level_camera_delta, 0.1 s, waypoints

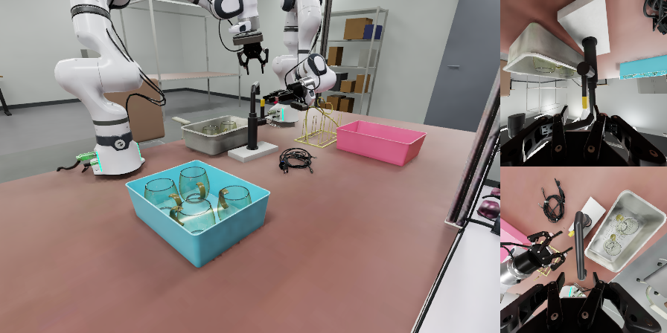R 25 80 1258, 15 97 17, -98 12 13, 64. L 83 190 1192, -91 22 -35, 35 -2 -94, 54. Camera 429, 0 40 91, 100 -1 0

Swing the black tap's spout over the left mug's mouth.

R502513499506502501501 L500500500499500499501
